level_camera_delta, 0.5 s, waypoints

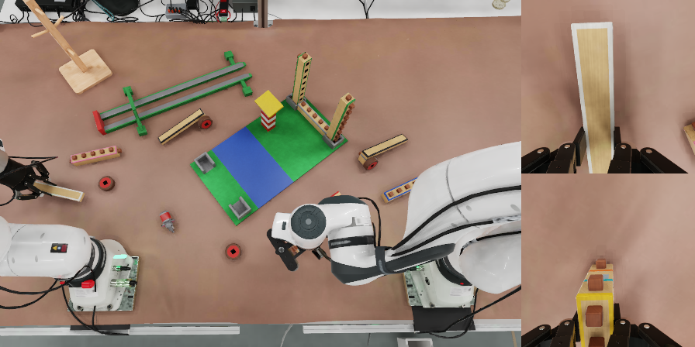R 133 965 147, 11 99 8, -56 0 83, 34. L -721 989 320, 25 97 -6, 23 0 97, 31. Camera 1036, -1 94 35, 100 1 0

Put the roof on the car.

R488494498501499501513 L500500500501500500469
